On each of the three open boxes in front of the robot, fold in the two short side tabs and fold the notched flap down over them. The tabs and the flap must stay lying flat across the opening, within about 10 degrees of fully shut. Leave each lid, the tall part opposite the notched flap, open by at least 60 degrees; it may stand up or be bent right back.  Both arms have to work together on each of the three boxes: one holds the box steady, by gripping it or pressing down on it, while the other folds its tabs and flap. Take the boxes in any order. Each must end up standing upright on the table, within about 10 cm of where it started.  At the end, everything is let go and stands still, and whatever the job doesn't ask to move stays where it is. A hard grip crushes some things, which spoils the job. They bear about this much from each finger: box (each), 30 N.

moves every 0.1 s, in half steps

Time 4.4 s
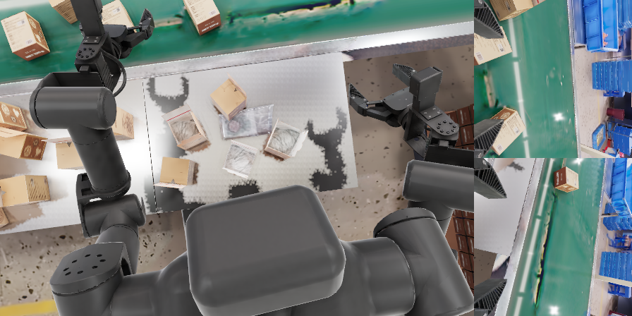C587 R578695312468559574592500540108e591681190 L435692351504556583600498496109e434684228

R470498492498486497500 L504500475498510501500
R441498486498470494500 L508500450497518502500
R449500488498476494500 L499500458498512504500
R451504486496476495500 L501500457497514502500
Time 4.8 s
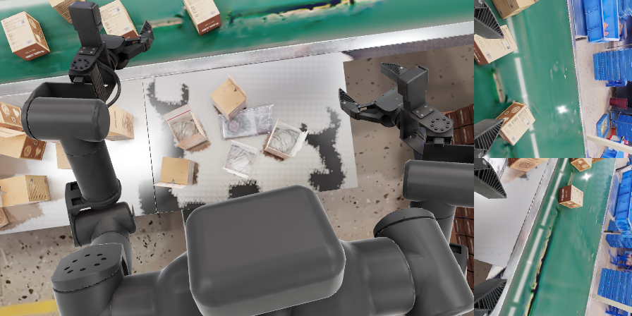C587 R569695311459561568585498553108e597679191 L437692344512557581599499486108e428684224

R435500483497468492500 L508502447497520502500e441490456
R451500486498476494500 L496500461500512503500e450490462
R448502486498476494500 L497502458498512504500
R434502484496468495500 L506500446497520502500
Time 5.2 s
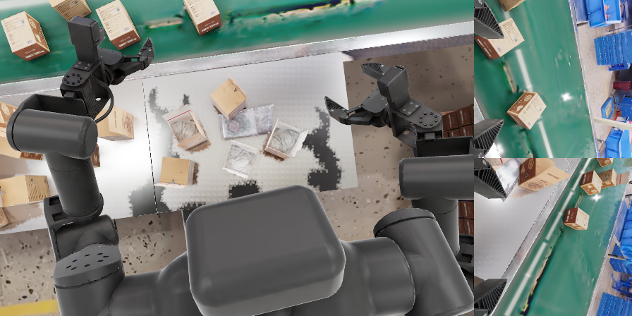C587 R558695308450564558573495568108e604676195 L438692335521558578597500474108e419682216

R447498489499474496500 L499500458497514502500
R451500491498476494500e539482536 L499502458498514504500
R437502484497470492500e545478551 L510500446497520502500
R453500490498476494500 L499502458497514502500
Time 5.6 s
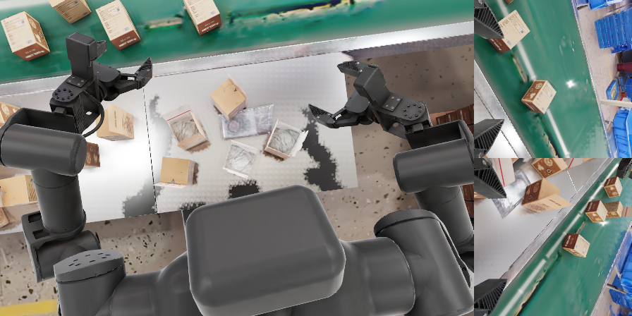C587 R547695305442567547558494581108e612672203 L439692326529560574593501463108e410678208

R452500488499476496500 L499502458497514502500e456472460
R438502486498470494500 L506500446497518502500e448462449
R450502489498476494500 L495500459498512504500
R450502489498476494494 L501502457498514504473
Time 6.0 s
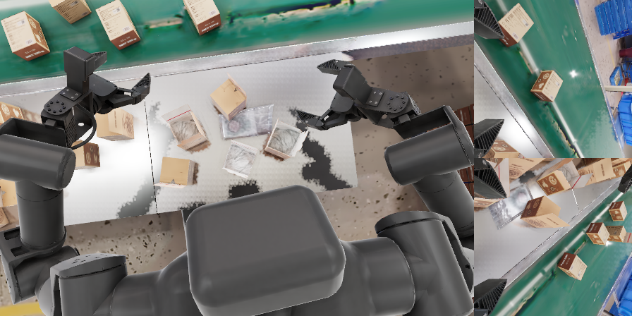C587 R537695302438570536543493590108e616670213 L440692317536562570588501453107e403672201

R437504484498468494494 L508502447497520502473
R450502489499476496494 L504502458497514502477
R451502491498476494490 L501504457497514502462
R438504486497470492492 L508500447497520502471
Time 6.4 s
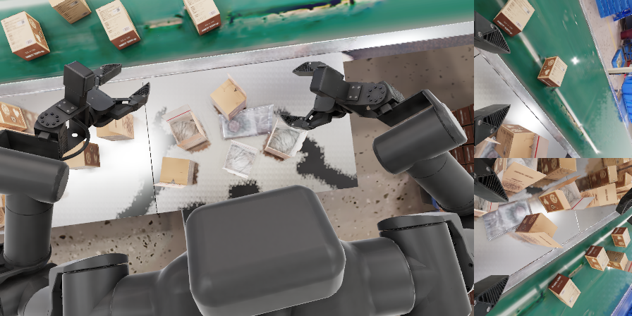C587 R526696299435573522525493597099e618667225 L442692308544563563582501442069e398667193

R451502491499476496494 L501502457498514504478
R449502490499476496491 L501502457498512504464
R437506484497470492493 L506502446497518502471
R449502490500474493495 L502502459497514502478
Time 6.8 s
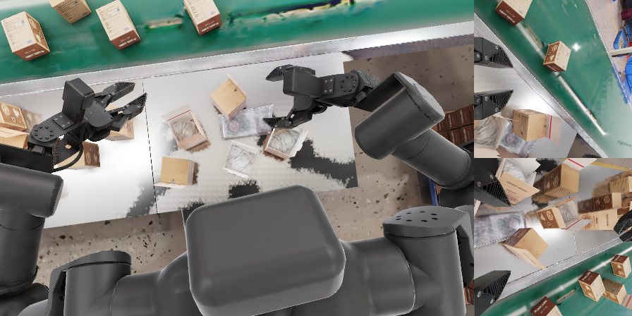C587 R514697296435575509507494600091e616665239 L444692299550565557575501433032e394661185

R450504492501476494491 L501504457497514502465
R439510487498470494493 L505500449498518504471
R447506489499476496494 L501502457498514504481
R449508490501476494500 L503502456497514502500
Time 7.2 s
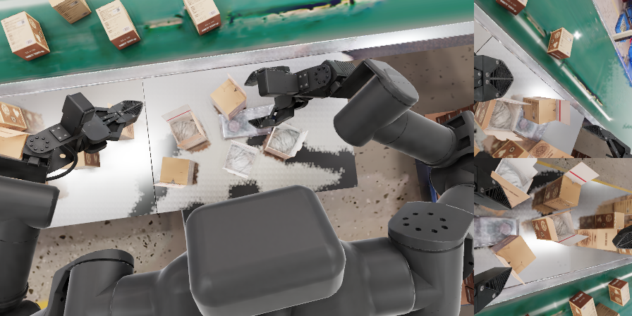C587 R504698294437578497489495599083e610663251 L445692290555567550567501426000e393656179

R438514483498470494500 L505502449497518502500
R445510488498476494500 L504502458497514502500
R446514490498478494500 L504502458497514502500
R441520486498474494500 L504500455498516504500
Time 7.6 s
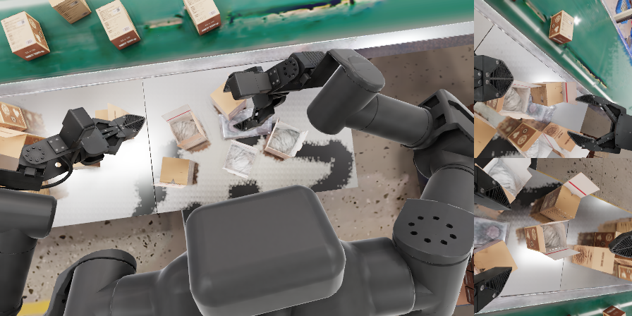C587 R493701291442580484471498596083e601662261 L446692281559568543558501418000e393652173

R441522484499474496500 L503502456498516504500
R457524489499482496500 L504502465497512502500
R469526491499488496500 L503502473498508501500
R477524492500492497500 L502500479500506500500
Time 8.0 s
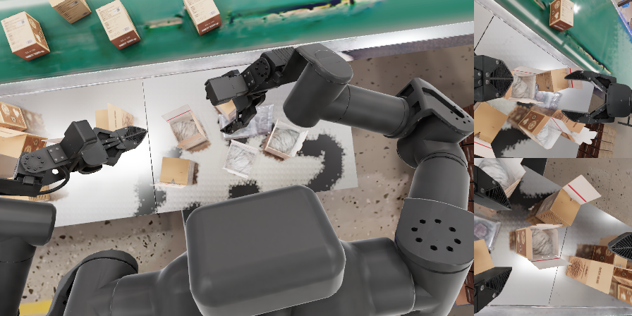C587 R484706289447581477460499592083e594663266 L447692274562570537551501414000e393649169

R480520492500492500500 L501500482498506501500
R486516495 L499500486
R488514497499496498500 L500500490500504500500
R489512495 L501500492
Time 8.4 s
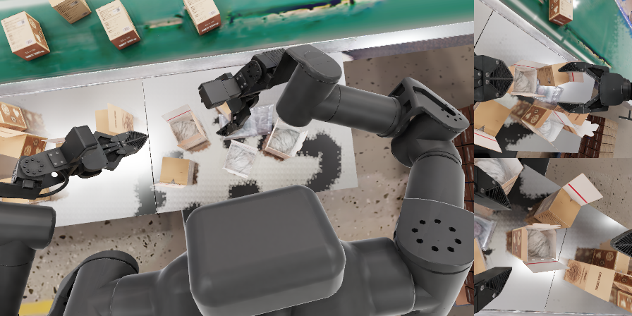C587 R481709288448581475457500590083e591663267 L447692272563570534548500412000e393648167

R490510497500496497500 L499500491498502501500
R492510499 L499500491e496488495
R490508497500496500500 L500500493500504500500
R492508496 L501500492
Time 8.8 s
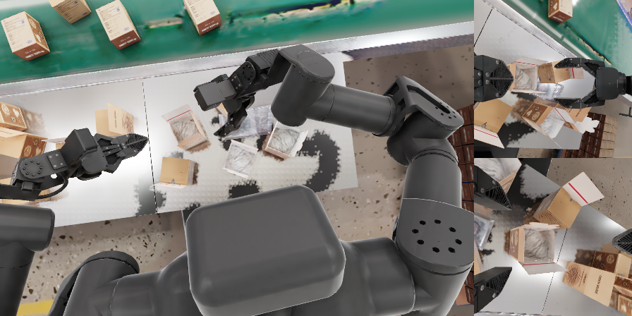C587 R480710287449582474455500589083e589664268 L447691270563570533546500411000e393647166

R496506498 L498502497
hold
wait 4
R488528497500504500500 L491516504500504500500
R475554496500508500500 L483532507500510500500
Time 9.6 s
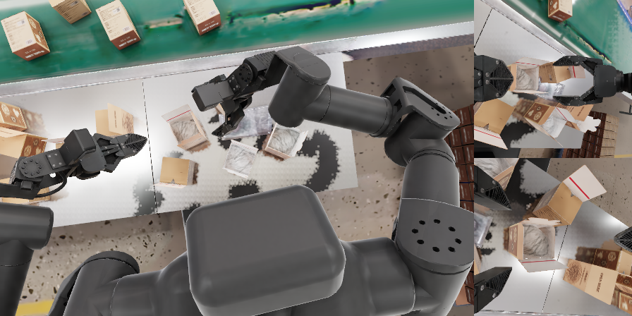C587 R478714288448582476457498590083e587665267 L446693271564570532544501410000e393646167

R474564484496508498500 L480538507498510501500
R473564483 L497532507
R471566481 L515528507
R482544486 L515516504
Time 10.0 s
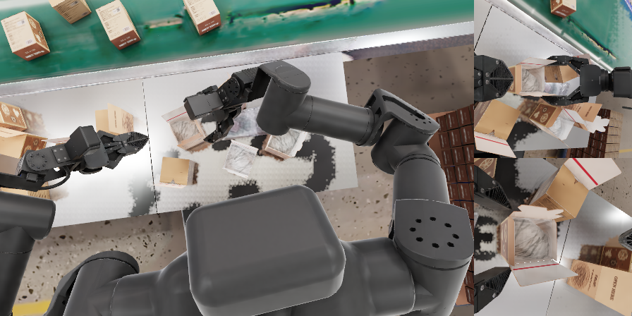C587 R472726285448582477459500591083e582670264 L446699272565570529541500409000e391645170

R484540485 L517526507
R477550489 L523538511
R481544484499500498494 L527548507
R489526488499500498494 L526550508
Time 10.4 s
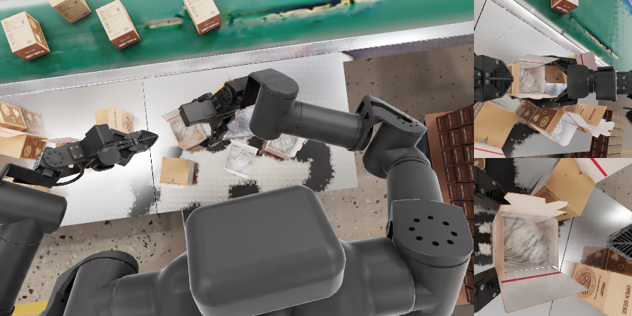C587 R468734283448582477459500591081e579673262 L450707274565570529541501409000e389646174

R494510495500500500480 L520548508
R498506497500500500483 L518542504
R500502497500500500488 L515532504
R502500499500500500494 L514526505
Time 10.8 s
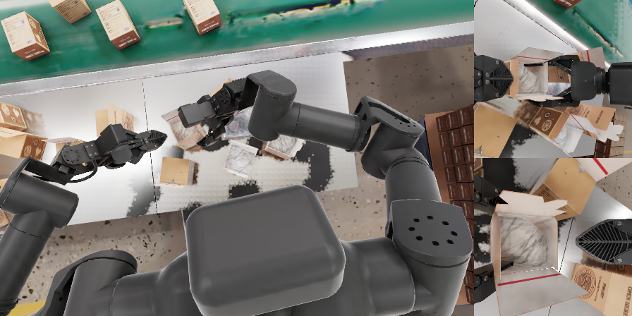C587 R468735283448582477459500591069e578673262 L454715275565570529541500409000e388647178

R502500499500500500494 L516516508
R502500499500500500494 L519508509
R502500499500500500504 L525504511
L531502512
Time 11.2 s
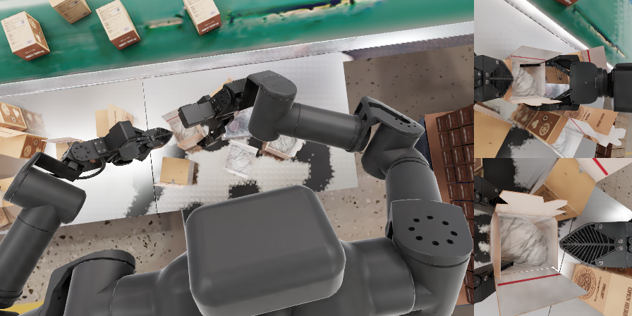C587 R468735283448582477459500591069e578673262 L457717277564571529541500409000e388649181

L531504512
L528508512
L524506510
L519502509
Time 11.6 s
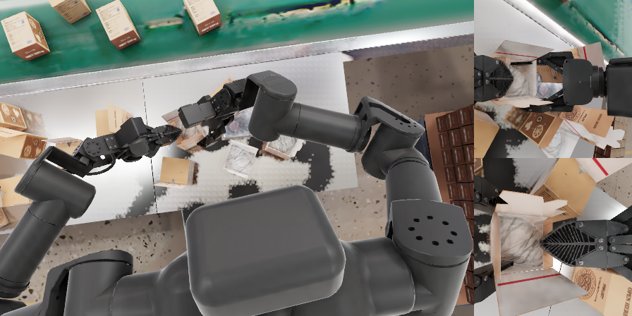C587 R468735283448582477459500591069e578673262 L462718279565571529541500409000e388652185

L523474511
L529450513
L547450520
L557466528
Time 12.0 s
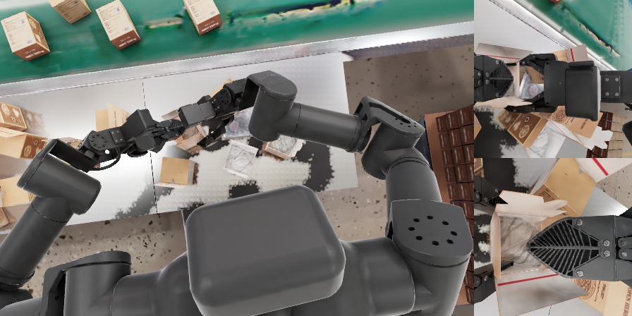C587 R468735283448582477459500591069e578673262 L468712282564571529541500409000e389655190

L564484527
L563496529
L547518520
L531534512
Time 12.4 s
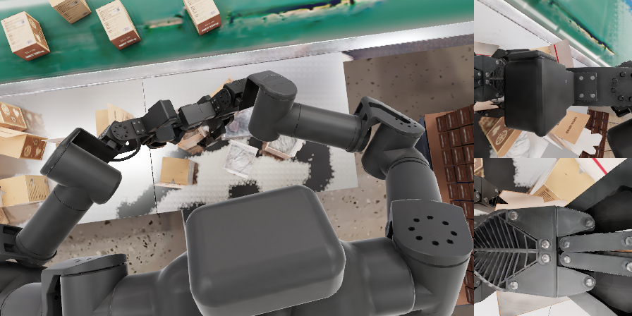C587 R468735283448582477459500591069e578673262 L478713287564571529541501409000e394663198

L500532497
R500500500 L500500500
L500500500500500500500
L505488506
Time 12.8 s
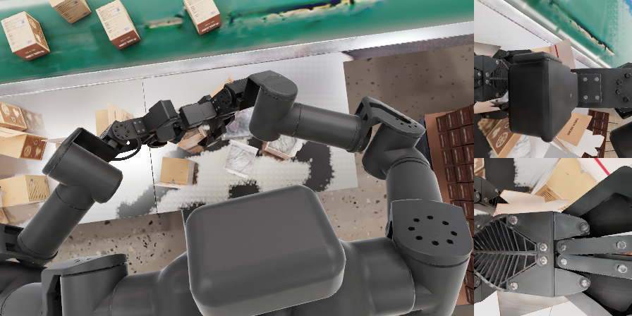C587 R468735283448582477459500591069e579673262 L478713287565570529540501408000e394663198

hold
hold
hold
L495510496497498500500
L493518493
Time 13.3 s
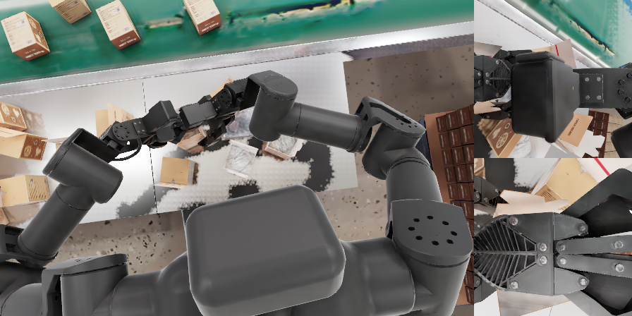C587 R468735283448582477459500591069e579673262 L478714287565570530541501409000e394663197

L489518491
L485516489
L477516489
L473518487
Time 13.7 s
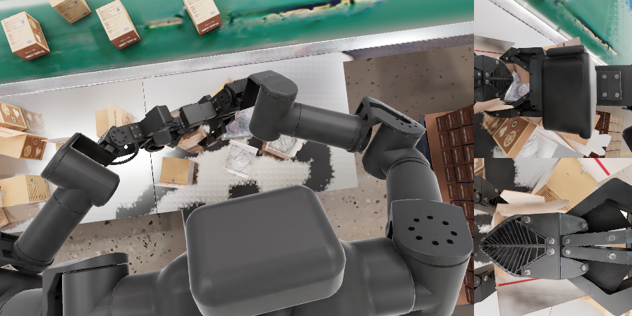C587 R468735283448582477459500591069e579673262 L475717285565570529541501409000e393661194

L473512487
L475504489
L472462488
L468424486
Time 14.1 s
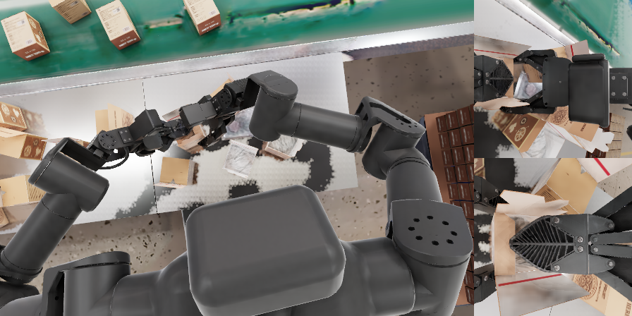C587 R468735283448582477459500591069e579673262 L469714282565570529541499409000e390656190

L473400487
L477400485
L486438491
L494480499
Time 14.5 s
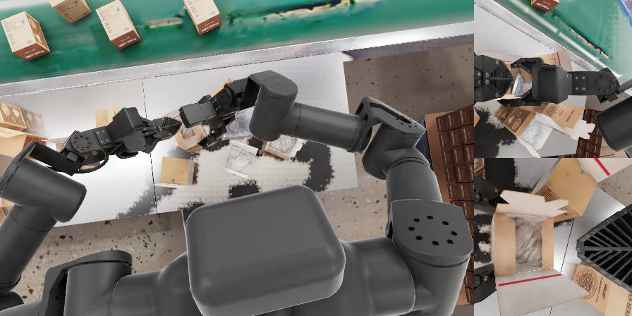C587 R468735283448582477459500591069e579673262 L465699280565570530541501409000e387650187

hold
L502500496
hold
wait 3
L512496472
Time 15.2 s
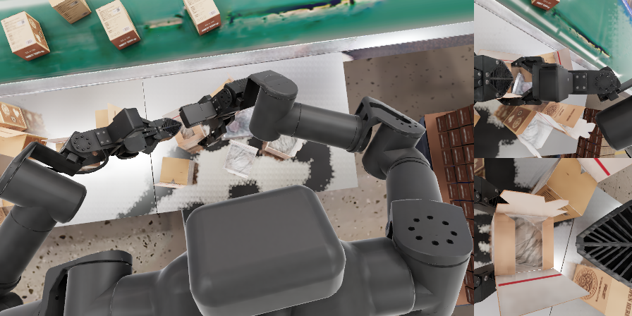C587 R468735283448582477459500591069e579673262 L466699279565570529541501409000e387650186

L524494445
L524496445
L519506451
L519516454
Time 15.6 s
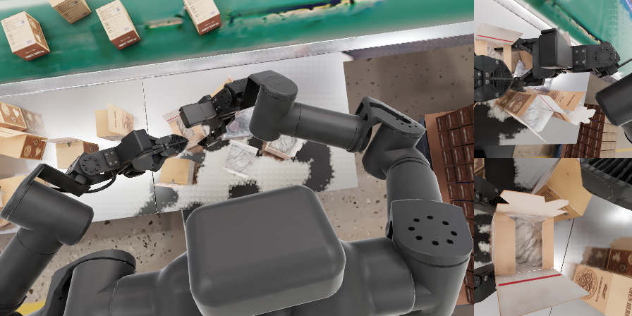C587 R468735283448582477459500591069e579673262 L470699269564571529541501409000e389649179

L519532464e504490475
L515546479e497490492
L500546503
L494534522
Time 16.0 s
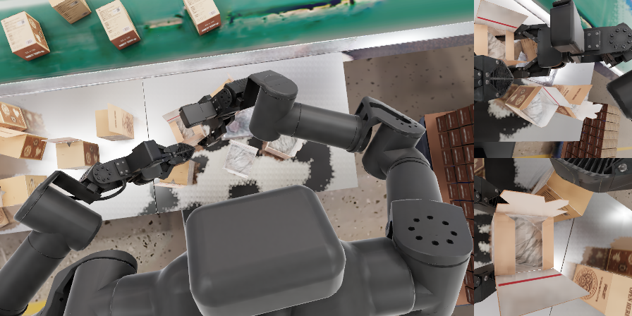C587 R468735283448582477459500591069e579673262 L472706267565570529541500409000e389648177

L484522546
L481518556
L477526554
L480536547
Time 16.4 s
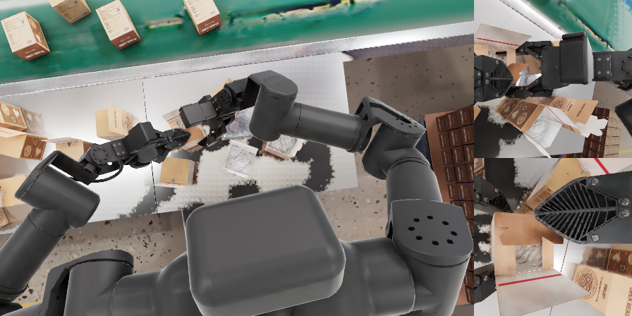C587 R468735283448582477459500591069e579673262 L469711276565570529541500409000e388651185

L485540533
L489538525
L495528514
L497522510
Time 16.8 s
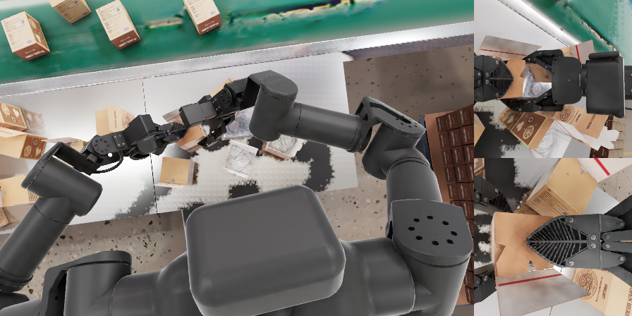C587 R468735283448582477459500591069e579673262 L466717281565571529541501409000e388653188

L499514506
L500510503
L500506503
L501504502
